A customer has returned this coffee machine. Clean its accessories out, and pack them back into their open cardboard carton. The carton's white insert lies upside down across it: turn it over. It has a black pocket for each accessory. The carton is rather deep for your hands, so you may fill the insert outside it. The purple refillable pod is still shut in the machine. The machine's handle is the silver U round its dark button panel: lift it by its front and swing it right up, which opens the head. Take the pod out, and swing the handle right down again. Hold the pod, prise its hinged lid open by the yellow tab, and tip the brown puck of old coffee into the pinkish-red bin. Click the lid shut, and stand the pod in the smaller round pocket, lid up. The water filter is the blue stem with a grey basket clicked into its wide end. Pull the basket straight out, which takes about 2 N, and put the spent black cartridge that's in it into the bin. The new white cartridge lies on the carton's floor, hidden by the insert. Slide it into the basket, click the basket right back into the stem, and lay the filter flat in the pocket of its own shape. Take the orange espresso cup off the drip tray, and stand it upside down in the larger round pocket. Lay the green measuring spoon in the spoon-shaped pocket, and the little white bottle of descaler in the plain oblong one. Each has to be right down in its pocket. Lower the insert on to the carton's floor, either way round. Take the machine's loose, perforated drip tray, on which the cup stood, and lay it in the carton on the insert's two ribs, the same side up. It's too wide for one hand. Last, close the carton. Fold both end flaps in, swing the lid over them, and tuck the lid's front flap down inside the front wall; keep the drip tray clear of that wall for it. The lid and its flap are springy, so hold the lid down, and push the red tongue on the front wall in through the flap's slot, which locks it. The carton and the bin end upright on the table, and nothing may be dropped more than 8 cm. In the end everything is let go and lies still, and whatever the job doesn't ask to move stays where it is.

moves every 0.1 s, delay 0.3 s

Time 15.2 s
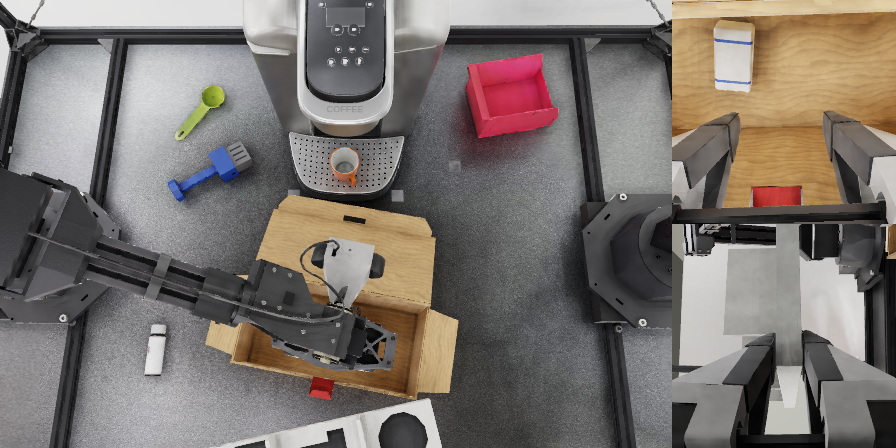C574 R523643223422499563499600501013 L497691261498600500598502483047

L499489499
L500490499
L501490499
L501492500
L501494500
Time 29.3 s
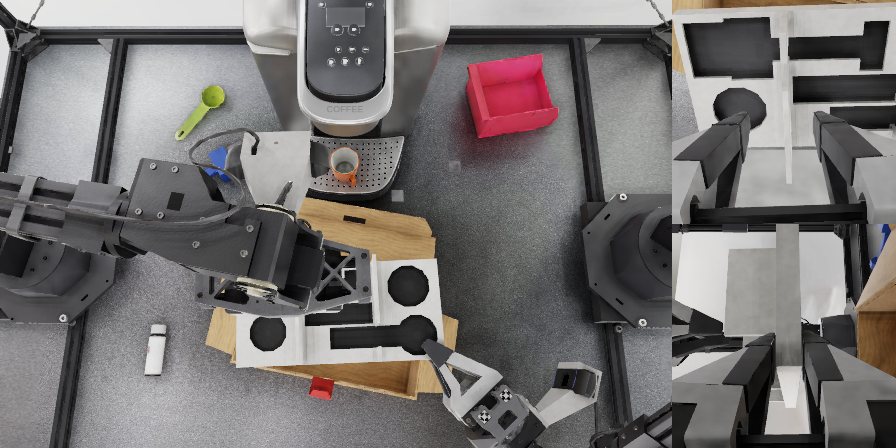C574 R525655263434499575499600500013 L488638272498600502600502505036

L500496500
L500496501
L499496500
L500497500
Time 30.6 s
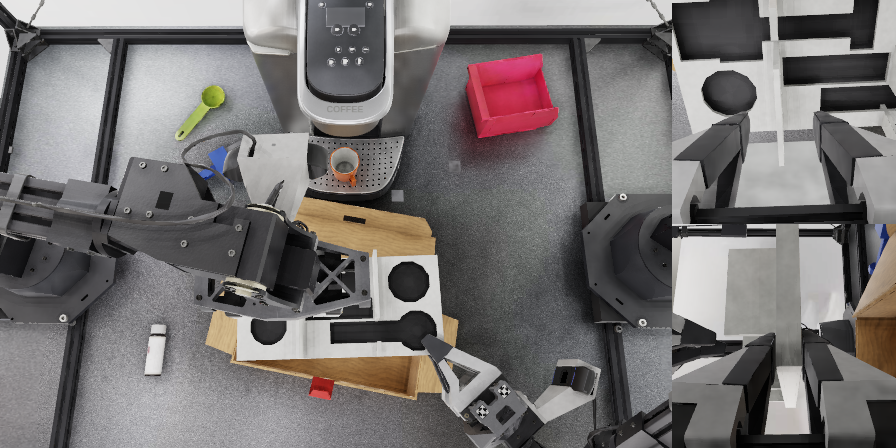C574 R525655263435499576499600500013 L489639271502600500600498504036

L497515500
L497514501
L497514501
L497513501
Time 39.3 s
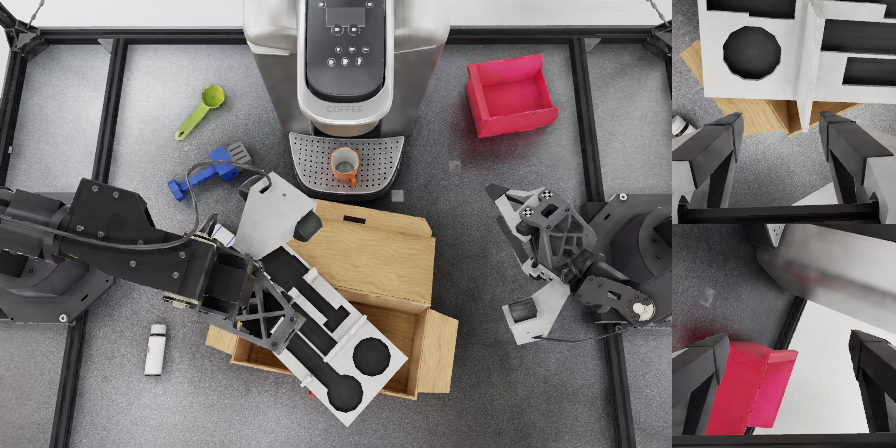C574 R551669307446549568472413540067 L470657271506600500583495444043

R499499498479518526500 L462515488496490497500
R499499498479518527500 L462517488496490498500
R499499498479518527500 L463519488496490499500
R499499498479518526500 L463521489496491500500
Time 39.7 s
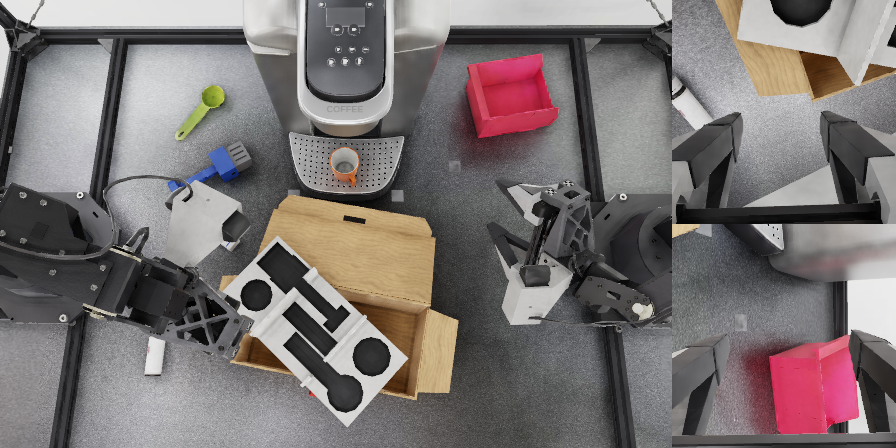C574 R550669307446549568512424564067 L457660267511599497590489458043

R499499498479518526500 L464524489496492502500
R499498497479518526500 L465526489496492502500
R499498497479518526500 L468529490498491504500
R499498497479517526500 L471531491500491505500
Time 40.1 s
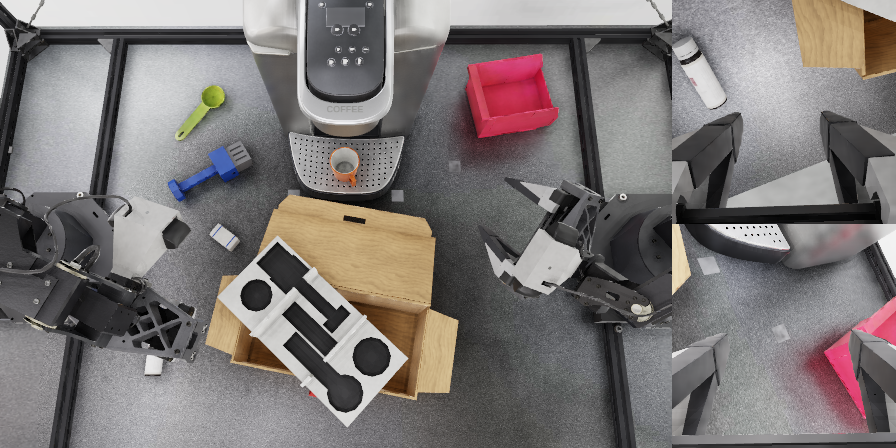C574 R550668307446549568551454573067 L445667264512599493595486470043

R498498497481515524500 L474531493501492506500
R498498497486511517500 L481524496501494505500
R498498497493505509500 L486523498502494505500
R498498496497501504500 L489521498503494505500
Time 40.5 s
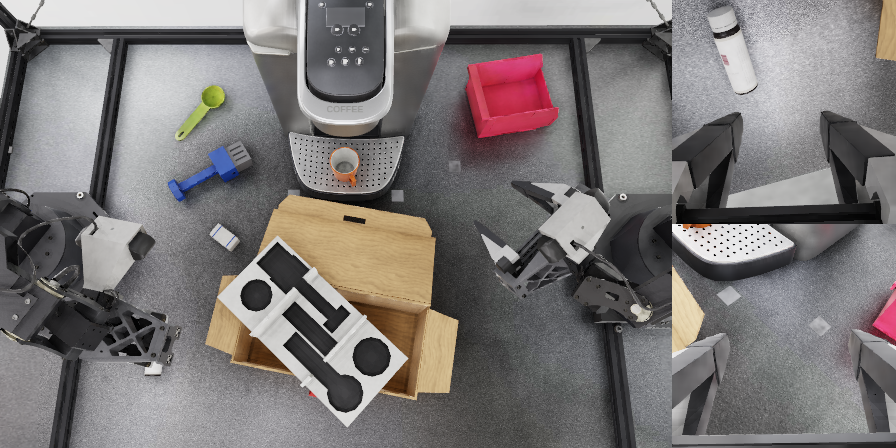C574 R550668308446549568576493565067 L435676261509599493598490483043

R498498496 L490520498503495506500
R498498497 L491518499503496505500
R498498497 L493516500503496505500
R498498496 L493513500502497504500
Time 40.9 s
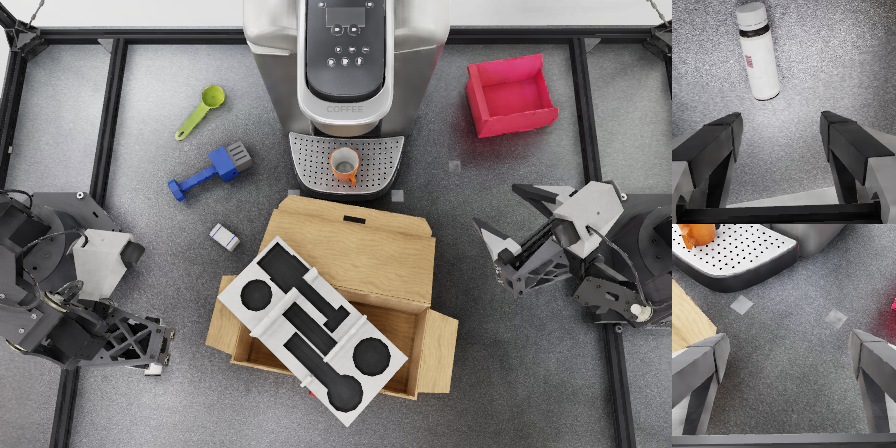C574 R550668308446549568579502561067 L431682260506600495599494490043

R498498497 L494512500502497504500
R498498498 L494512500503496504500
R499498499 L494512500503496504500
R499498499 L494511500503497504500
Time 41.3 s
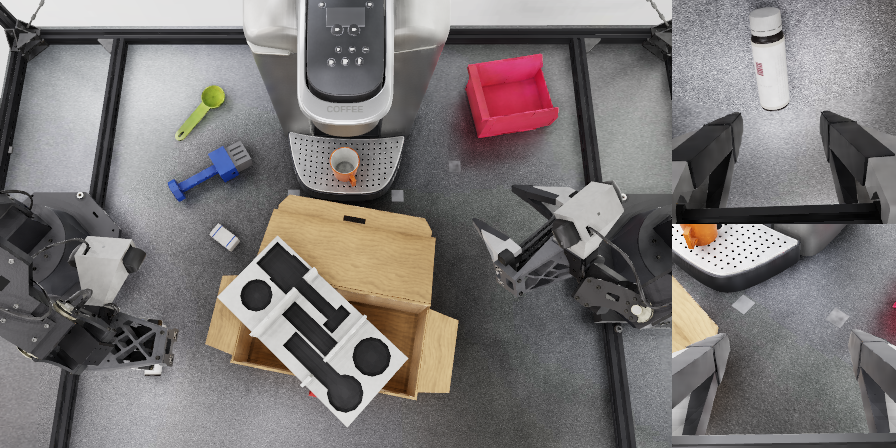C574 R550668307445549568579502562067 L430685260503600496600497494043

R499499499 L495508501502499503500
L495506501
L496505501
L496504501
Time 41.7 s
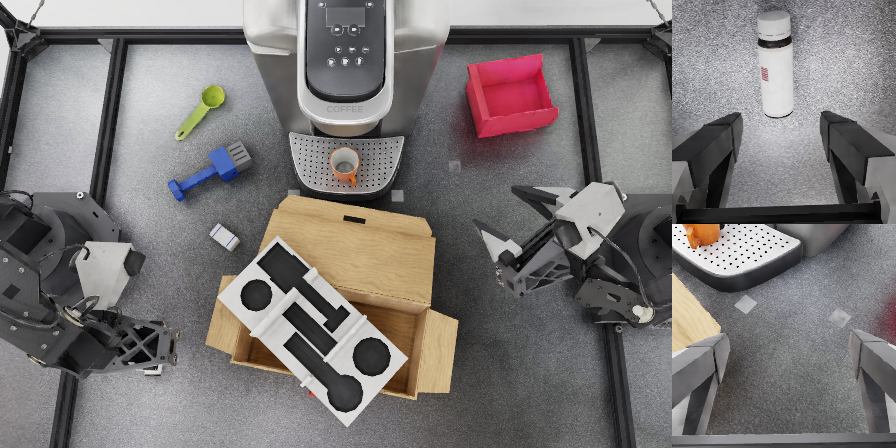C574 R550668307445549568579503562067 L430688259501600498600499498043

L495504502
L496504501
L497503501
L497502501
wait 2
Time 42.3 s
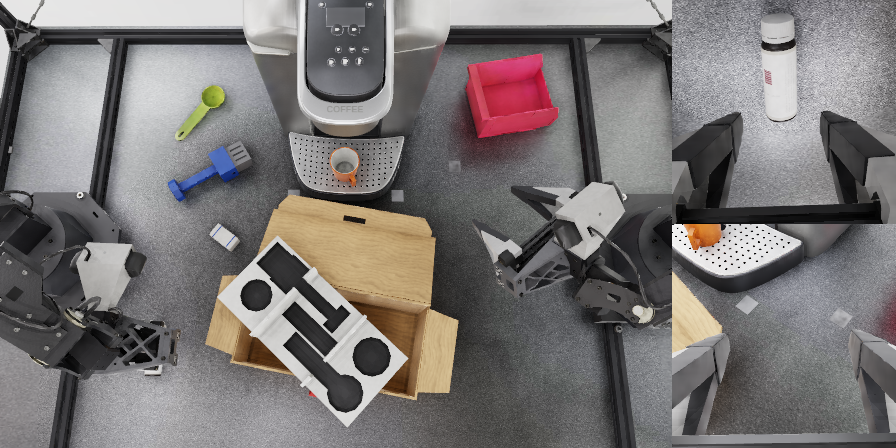C574 R550668307445549568579503562067 L429688259499600499600501498043

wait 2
L500508500
L500516499
L501523499
L501525498
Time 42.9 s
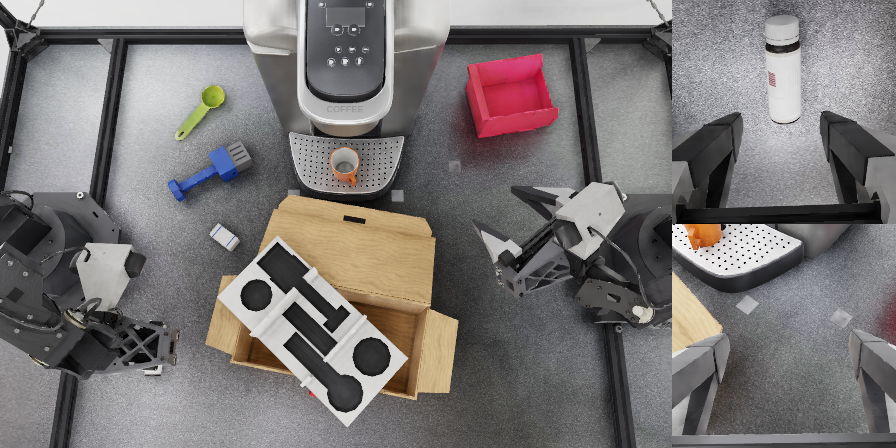C574 R550668307445549568579503562067 L429690260499600499600501498043

L501523499
L501519499
L500516500
L500514499
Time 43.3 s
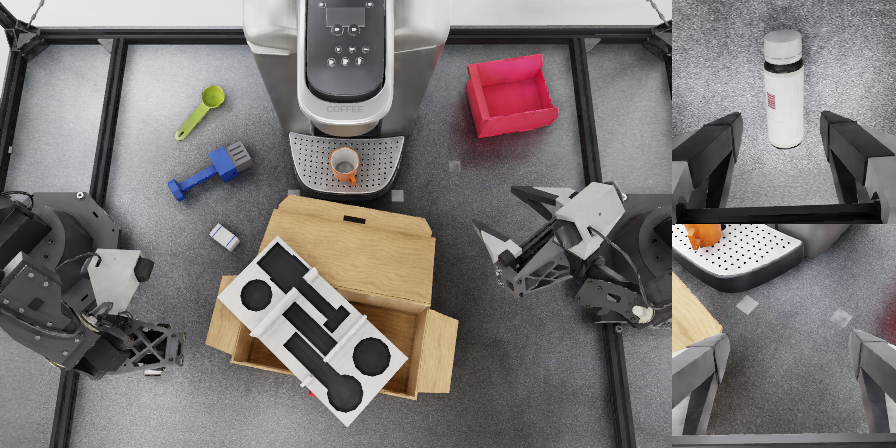C574 R550668307445549568579503562067 L429698259499600500600501498043

L500509499
L499504500
hold
hold
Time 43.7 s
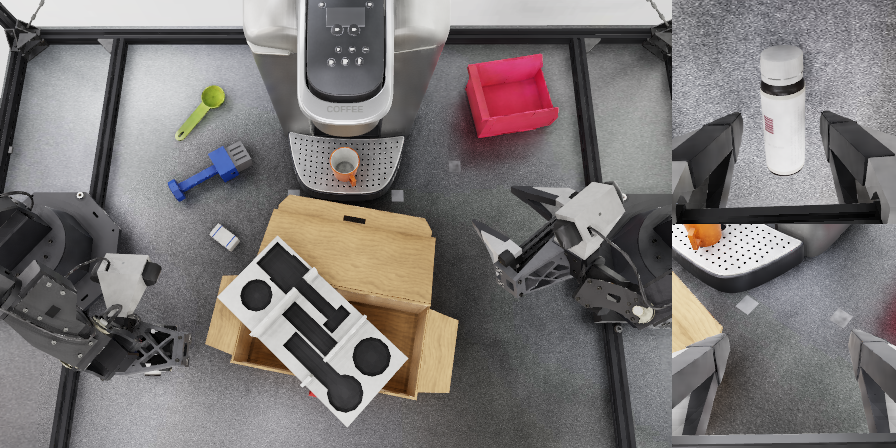C574 R550668307445549568579503562067 L429703259499600500600501498043

L500500500500499499468
L500500500500499499468
L500500500500500500481
L500500500500500500490
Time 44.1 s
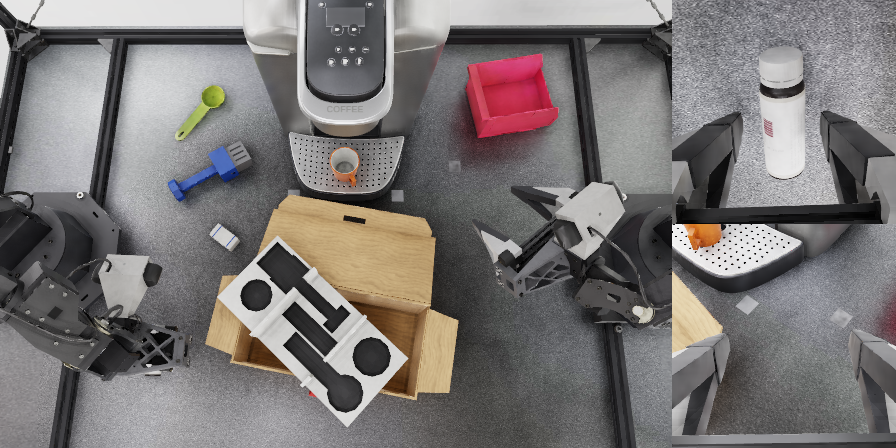C574 R550668307445549568579503562067 L429703259499600500600501499031

L501500500500500500490
L500500500500500500490
L500489500
L500478501
L506464500498497497490
L514454498496494494490
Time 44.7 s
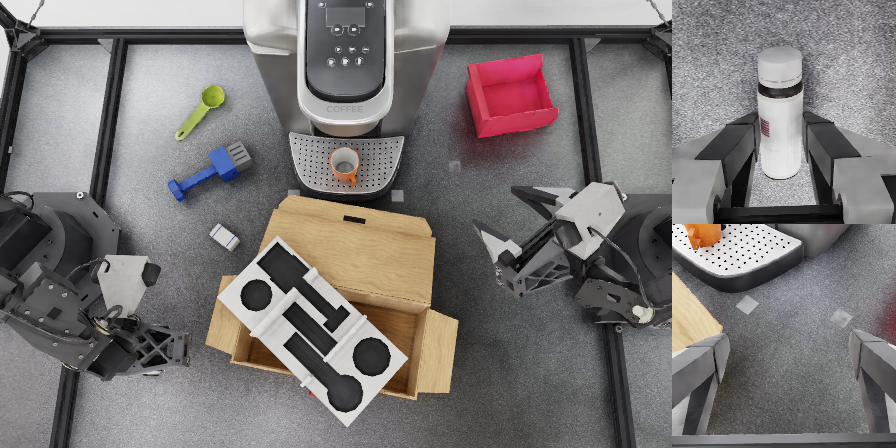C574 R550668307445549568579503562067 L429702259499600500600501499022

L524446499493488490490
L531441500492484488490
L538439501492482488490
L540439502493481489490
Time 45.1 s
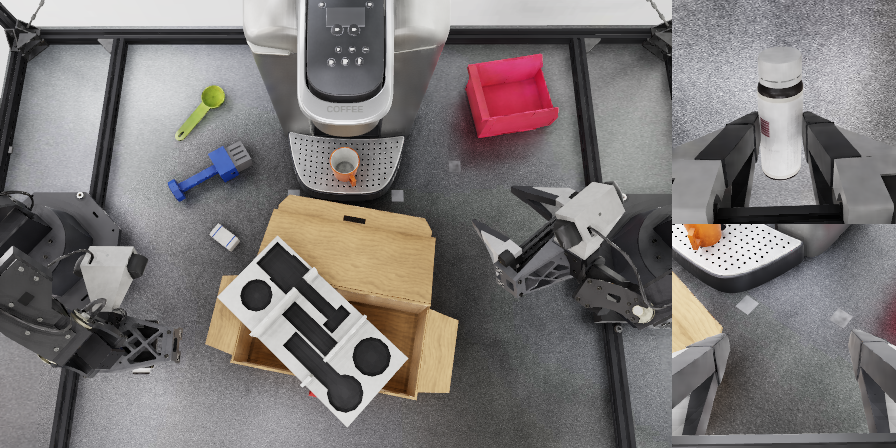C574 R550668307445549568579503562067 L430689260503600497600497504022

L546442503496480492490
L550444504497480494490
L554450505499479496490
L557455505499479498490
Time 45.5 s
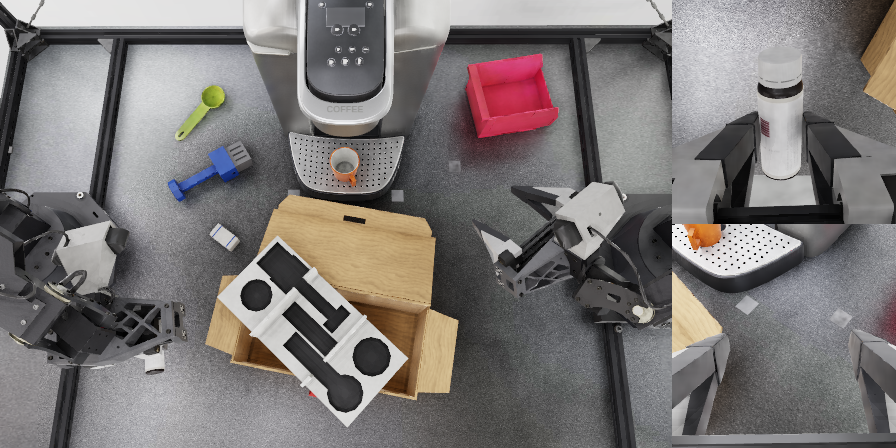C574 R550668307445549568579503562067 L443670260515598492595487527022

L553463505500482499490
L548471506500485499490
L545475505501486499490
L532481504500490498490
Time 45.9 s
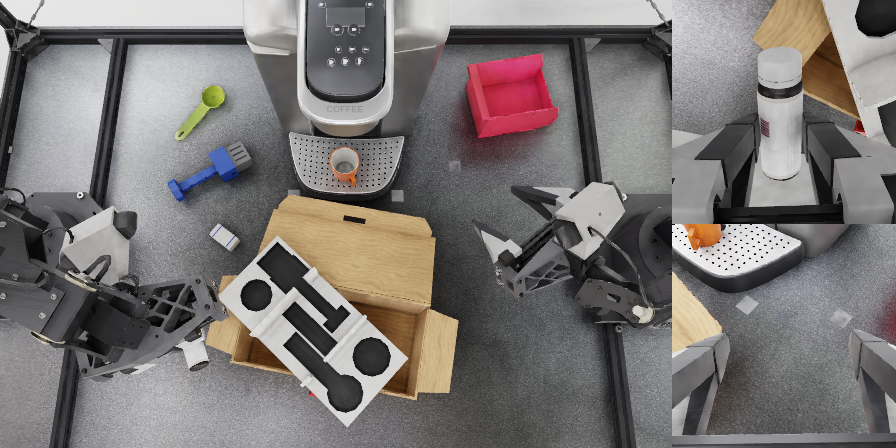C574 R550668307445549568579503562067 L460657262518598496586486549022

L533488504501491500490
L539492504501489502490
L542495506502488503490
L531493505501491501490
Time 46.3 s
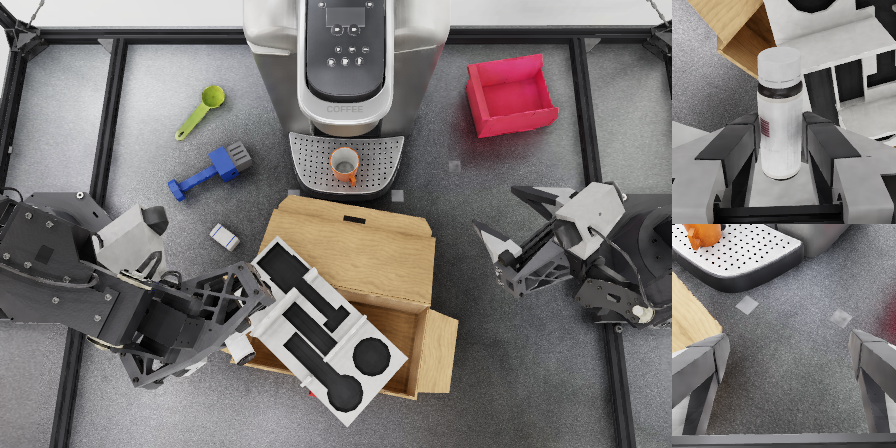C574 R550668307445549568579503562067 L472653262517599500579487560022

L523499504502493502490
L520504503502493503490
L518506504502494503490
L516504504502495502490
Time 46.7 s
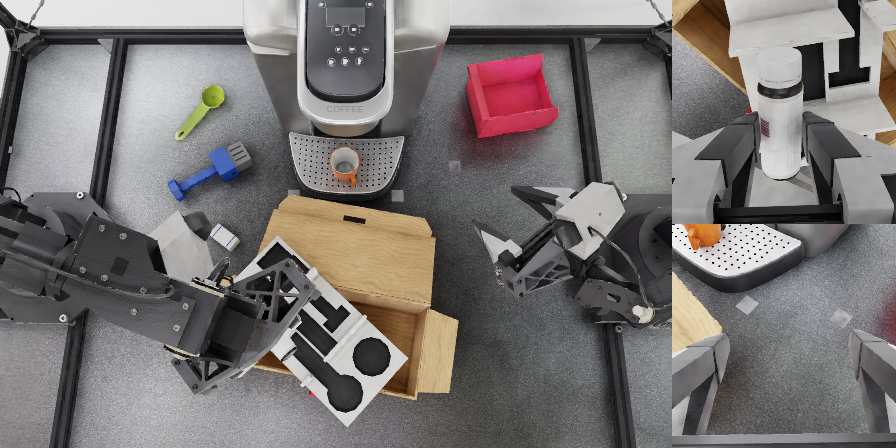C574 R550668307445549568579503562067 L482654263510599504573489567022

L514501504501495501490
L512497504501496500490
L510496504501497499490
L510497503501497500490
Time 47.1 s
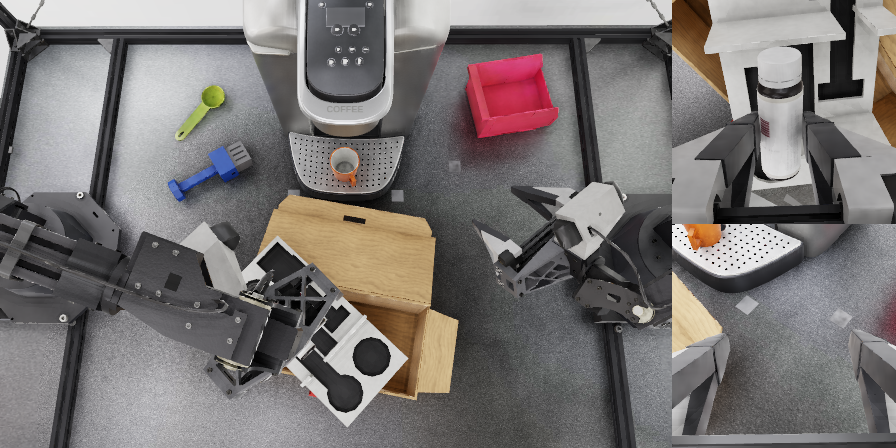C574 R550668307445549568579503562067 L486660264503600508570492571022

L509497503500497500490
L509497503500497500490
L509497503500496499490
L508494502500497499490
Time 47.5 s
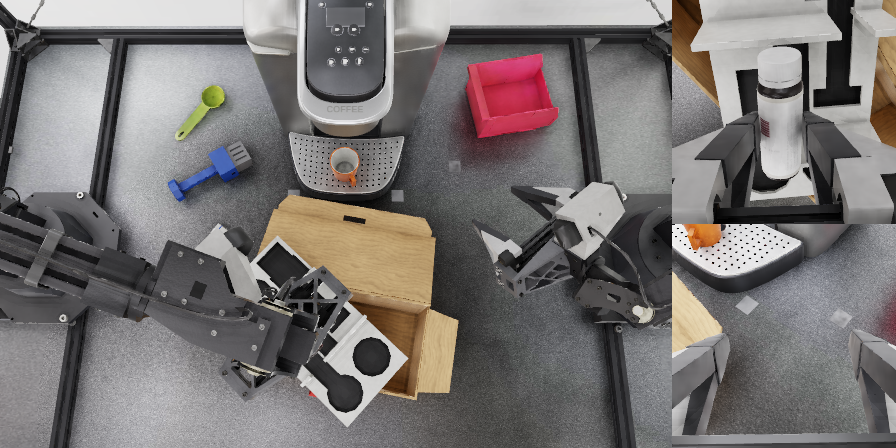C574 R550668307445549568579503562067 L487662264500600510569493572022

L506492503
L505490502500499497490
L506490502499499497490
L506490503499499497490
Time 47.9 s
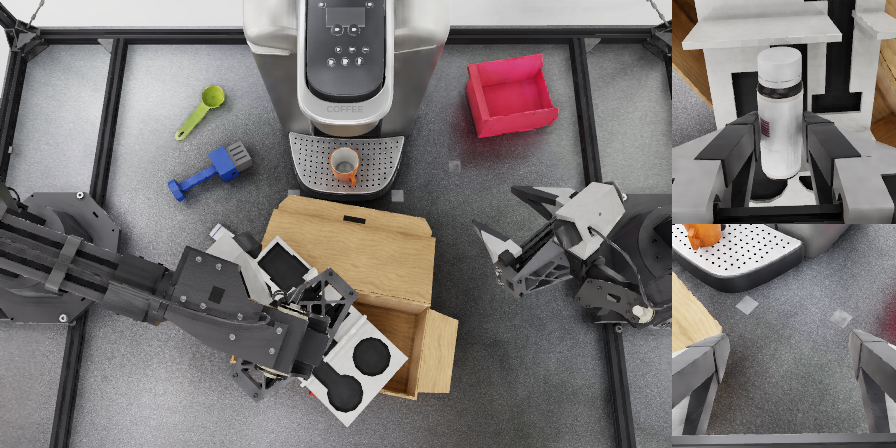C574 R550668307445549568579503562067 L488664264497599511568494573022

L506490502499499497490
L504492502
L502493501
L501495501
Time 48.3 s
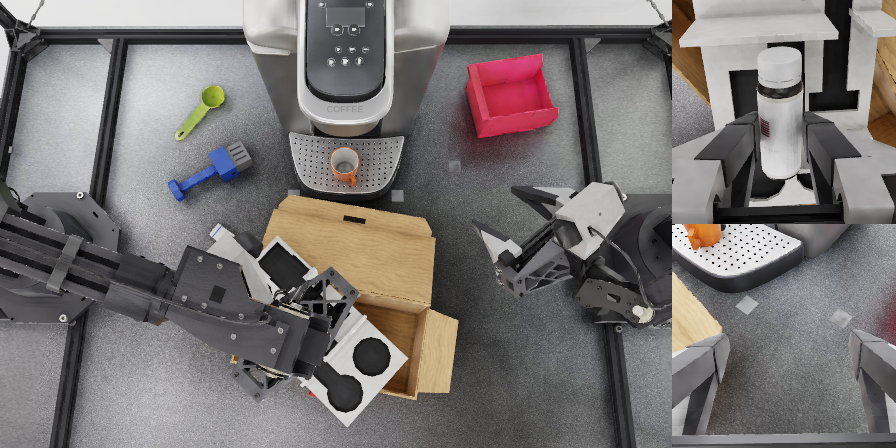C574 R550668307445549568579503562067 L489663264498599511567493574022

L500496501
L500496501
L500497500
L500498500
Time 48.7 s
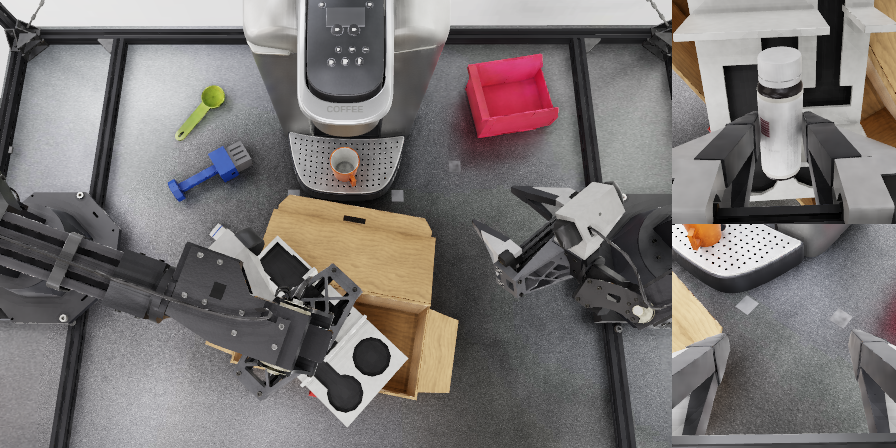C574 R550668307445549568579503562067 L490662265499599510567493574022

hold
hold
hold
hold
hold
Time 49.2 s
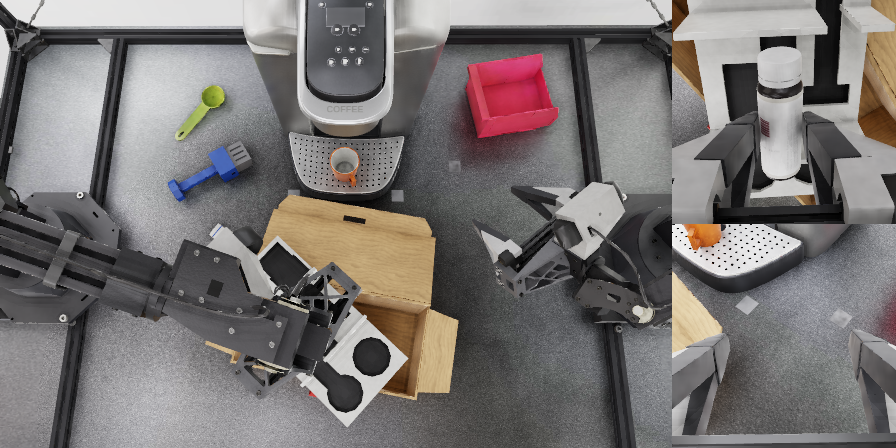C574 R550668307445549568579503562067 L490661265500599510567493574022

L502501500500498500490
L503502501501497500490
L503502500
L501503500
L500512500501500503490
L500519500502500505490
L500527501502500507490
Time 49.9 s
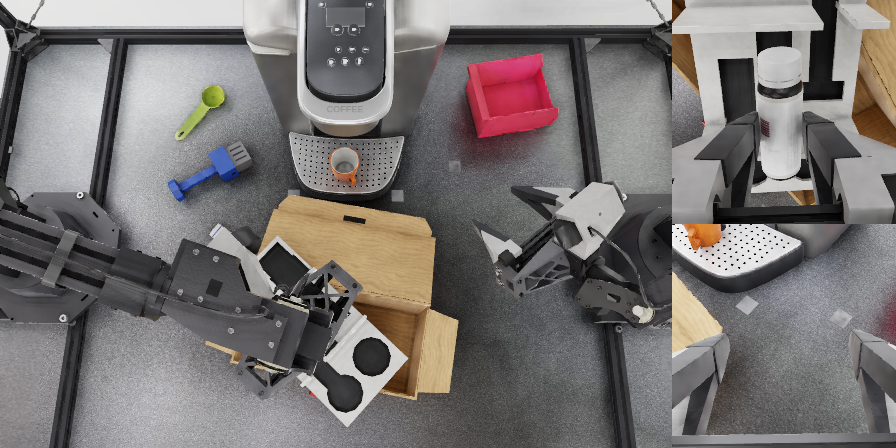C574 R550668307445549568579503562067 L490661265501599510565492575022

L499528501502500507490
L499523501502500506490
L498522501501500506490
L498521501502500506490
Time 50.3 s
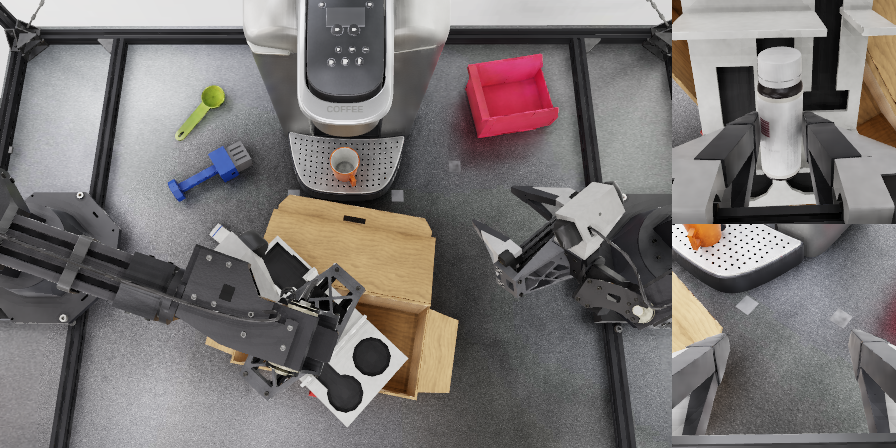C574 R550668307445549568579503562067 L491665265497599512565493576022

L498518501501500505490
L498517501501500504490
L498516500501500504490
L498516501501500505490
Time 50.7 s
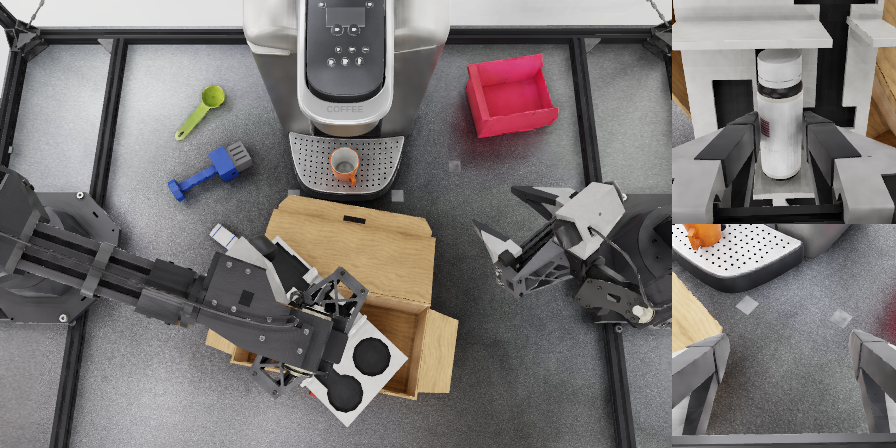C574 R550668307445549568579503562067 L490670265493599513565495576022

L497513501501500504490
L498509500501500503490
L498508500
L498508500
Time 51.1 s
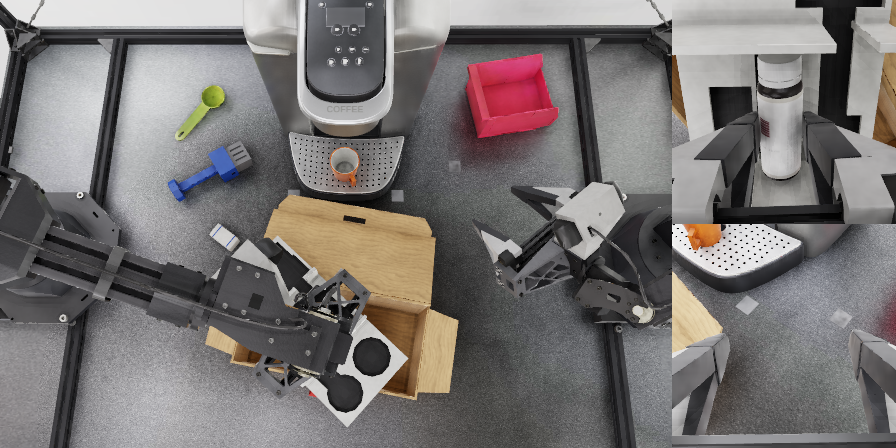C574 R550668307445549568579503562067 L491672266491599513565496576022

L499508499
L501506498500501500490
L502504496
L503503497
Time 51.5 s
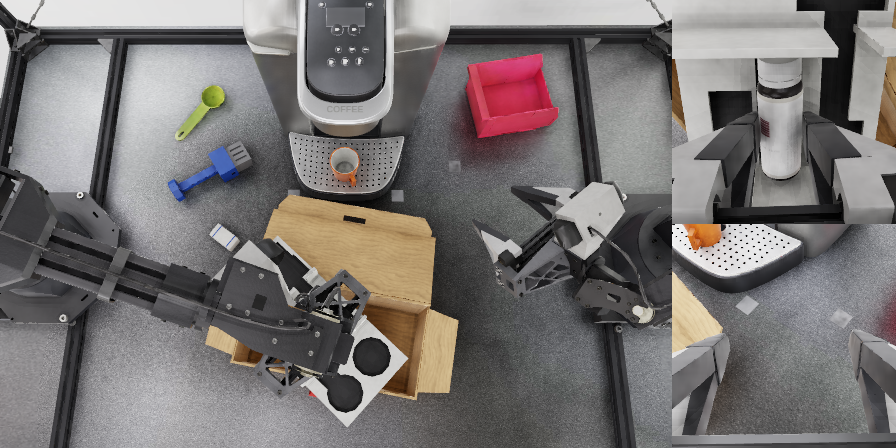C574 R550668307445549568579503562067 L490673266490599514565496576022

L502502497
L501501498
L500501498
L500501498
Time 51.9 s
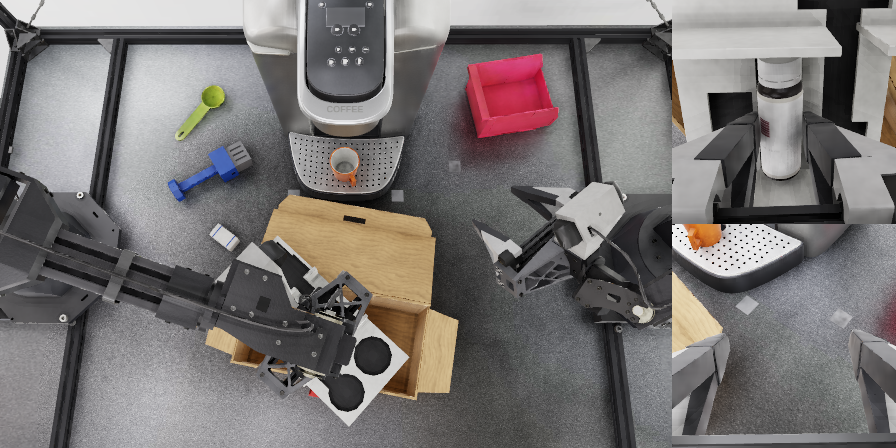C574 R550668307445549568579503562067 L491674265490599513565496576022

L500501498
hold
hold
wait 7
L500500500500500499514
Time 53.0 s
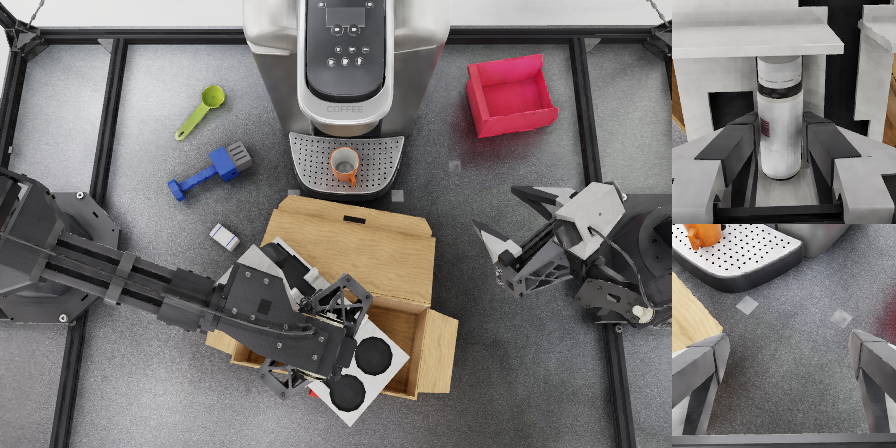C574 R550668307445549568579503562067 L491674265490599513566496575022

L500501500500500499511
L500500500500501500507
L498500502
L498500502
hold
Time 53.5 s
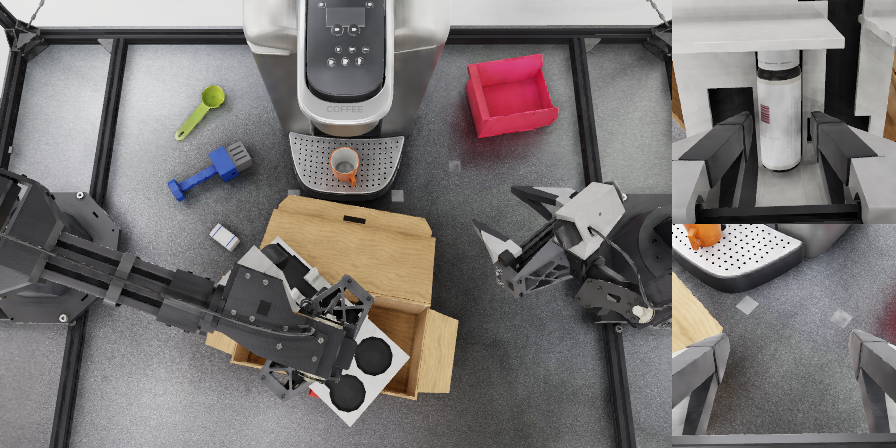C574 R550668307445549568579503562067 L492675264491599513566496575033

R496500505501504499500
R493501511501507498500
R486503521502514497500
R481504529502519497500
R475506530502519497500 L500491501
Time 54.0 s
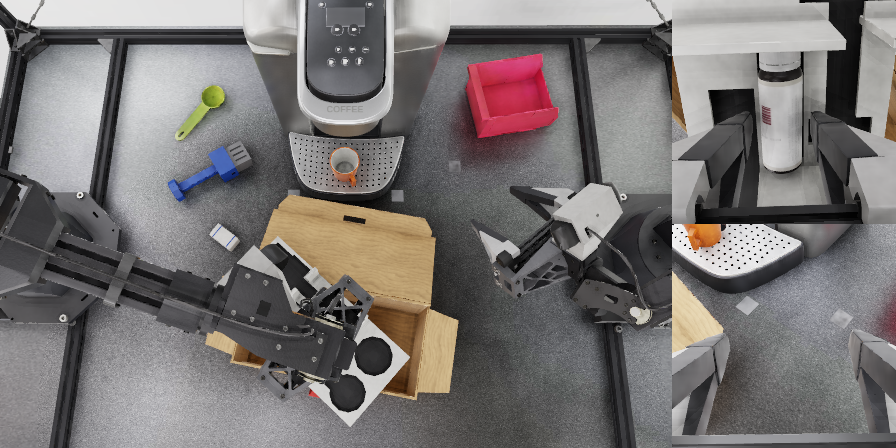C574 R549668308447549570580502559067 L491675265491599513566496575033

R472506529501518497500 L500484501
R472505525500515498500 L501479500
R469506520500512499500 L502472501499501498512
R465506515500510500500 L499467503498502498512
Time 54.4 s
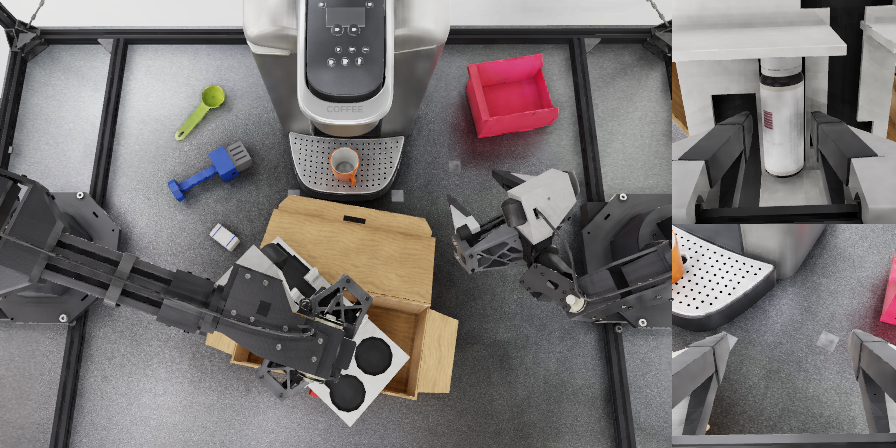C574 R541670317466549580591498540067 L490674265489598514566497575033

R463507512500508501500 L497465505498503498507
R474504509499506501500 L500473505498502497500
R473503504499504502500 L495481511498506498521
R467504501499503502500 L489486515497510498520
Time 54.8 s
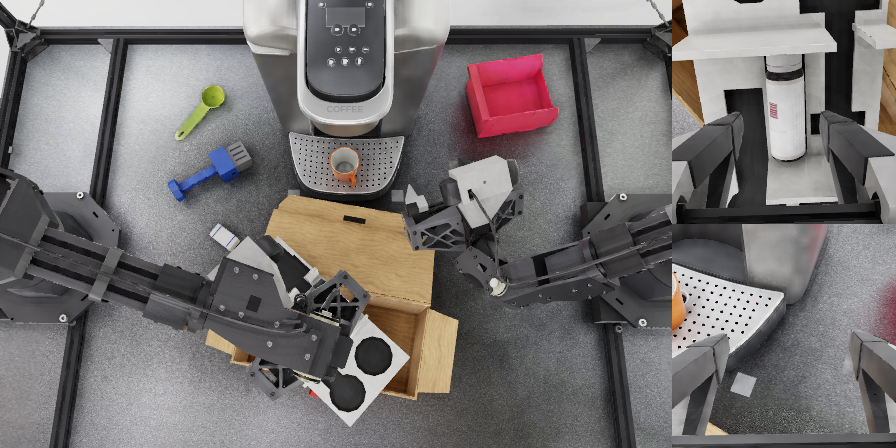C574 R528673323476548584596498528067 L489666266489598514569498573044

R462505499499503502500 L483489520497512499511
R474502500 L488492515498507499500
R475502494500500502500 L486493518498508499500
R471504488500498503500 L481494521497512499500
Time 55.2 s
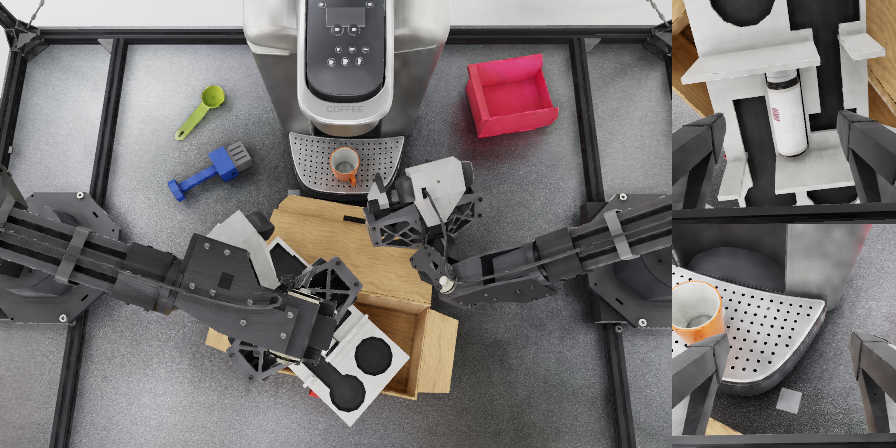C574 R517675323479549585597500525067 L485660270491599512577499564064

R470504485499498502500 L480493523497512499500
R476503492 L479494527497512499500
R483504500500501501500 L478496529497513499500
R488504505 L479497529497512498500
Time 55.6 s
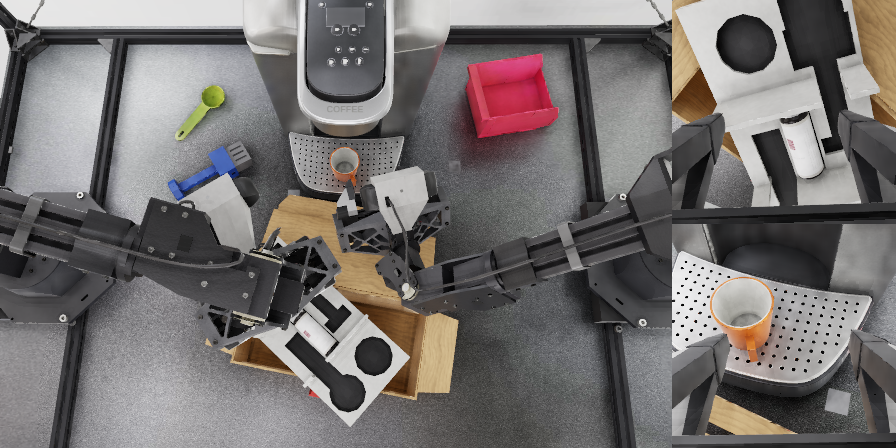C574 R508678321478548585597501525067 L479658277493599510585500552064

R492500505 L480499531498511498500
R496496505 L480501533499511498500
R498493503 L479503535499511498500
R498492502 L487504523499507499500
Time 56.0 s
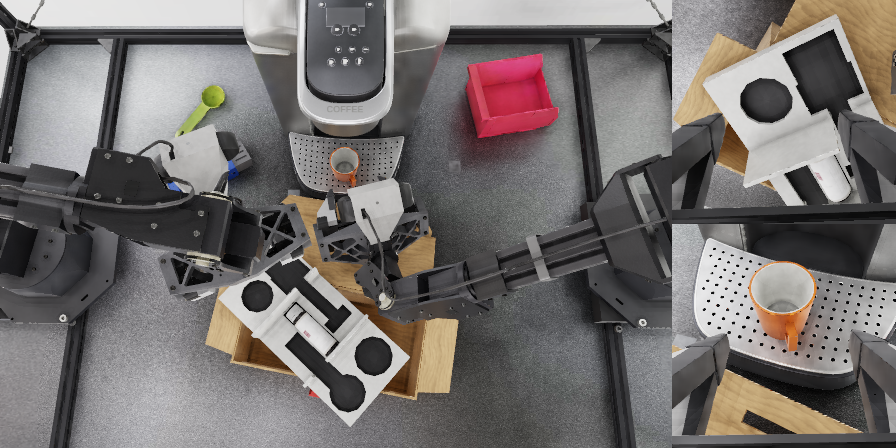C574 R504682320478548585597501524067 L470656287497600508593500536064

R498493502 L488504524499505499500
R499494502 L486507528499507499500
R499494502 L483507536499508498500
R499494501 L489506526500505499500
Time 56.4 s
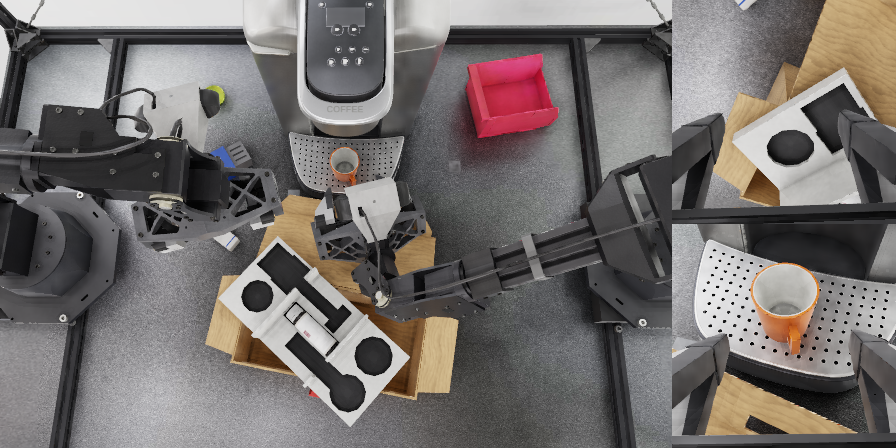C574 R503682321478548585597501524067 L464656296499600506597499524064

R499495500 L490507526500504499500
R499496500 L488509529500507499500
R500498500 L485509537501507499500
L490507527500503500500
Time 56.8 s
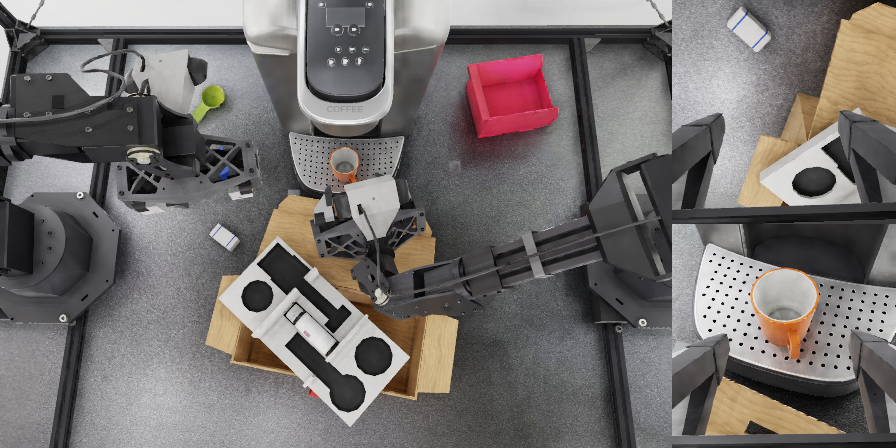C574 R503681321478548585597501524067 L459657306502600506599497514064

L491508526500503500500
L489510529501506500500
L486512537501506500500
L491509527
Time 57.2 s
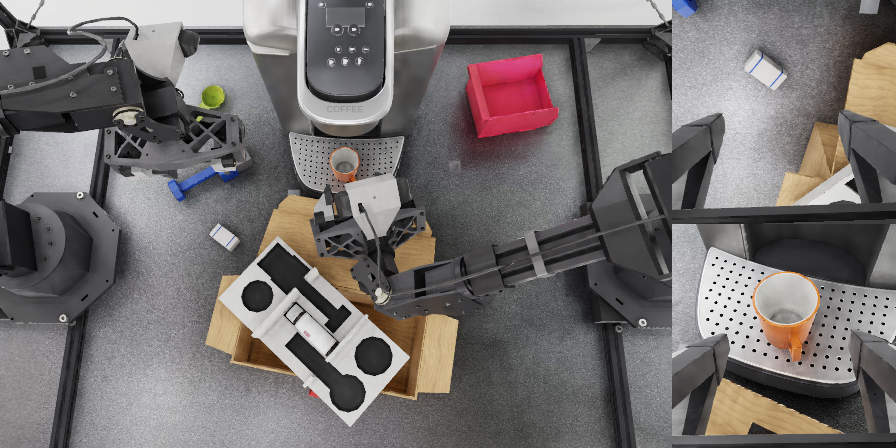C574 R503680321478548585597502524067 L454659316504600506600496506064

L492510527500503500500
L491511530501506500500
L488514538501506501500
L491513527500503502500
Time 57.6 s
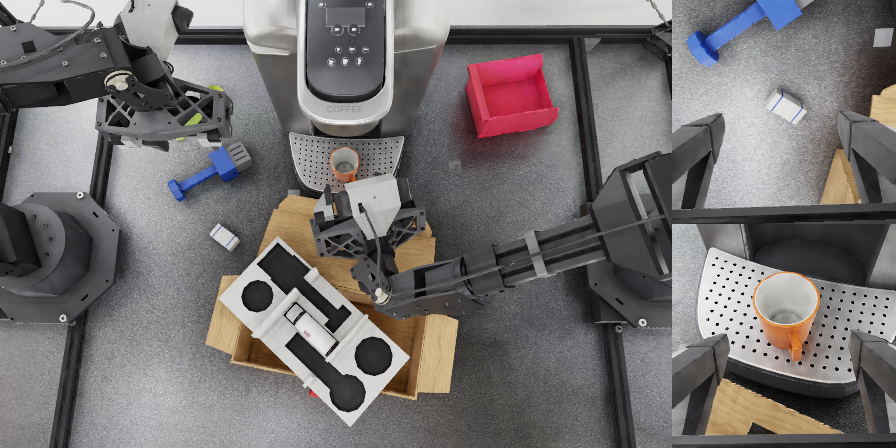C574 R503680321478548585597502524067 L450662327505600507600495498064

L493515527499505502500
L494518530499508503500
L492520538499509503500
L496514529500505501500
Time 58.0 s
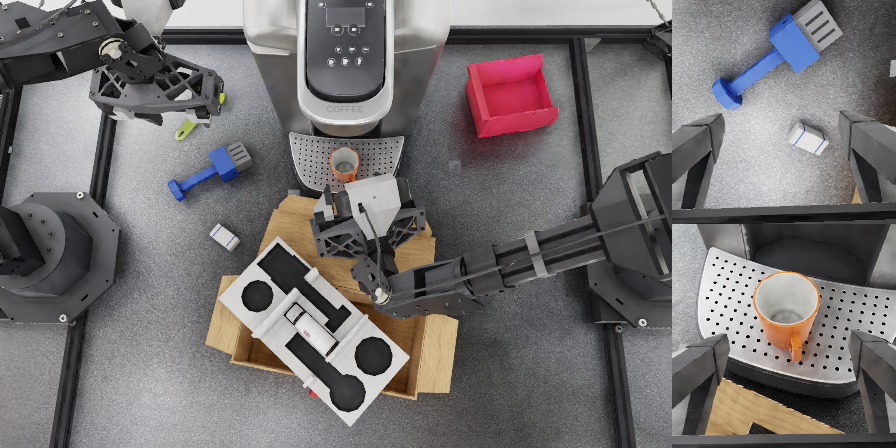C574 R503680321478548585597502524067 L446664337505600507599495490064

L500515529500507501500
L504518533500511501500
L503520537499512502500
L504523537499512501500
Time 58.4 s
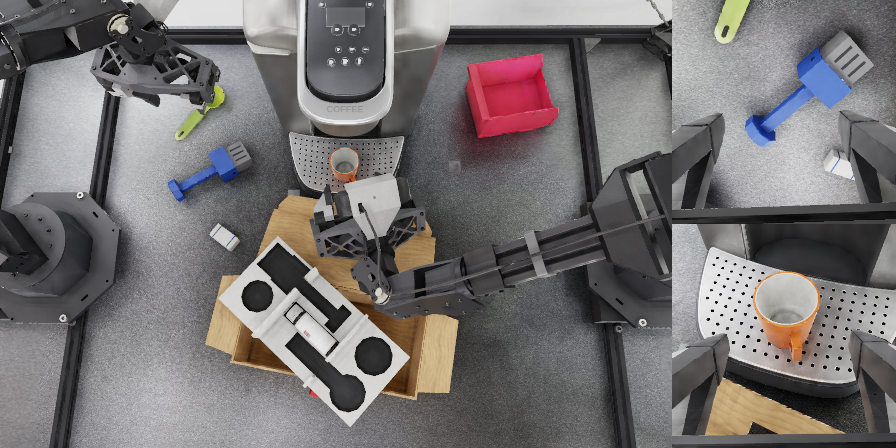C574 R503680321478548585597502524067 L442670346503600506598498479064

L506523533499513501500
L507522529499511501500
L506514520500507500500
L505513515499506500500
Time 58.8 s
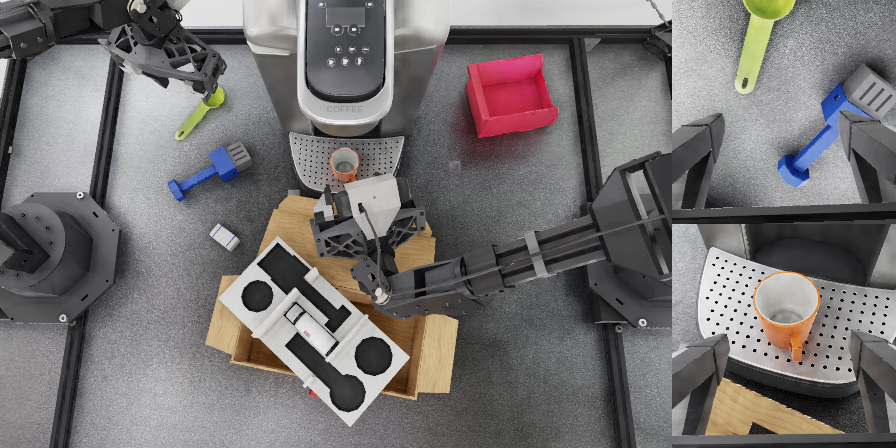C574 R503680321478548585597502524067 L442678357501600504592500462064

L505513513499507500500
L505514513499506500500
L505512512500505500500
L505510511500504500500
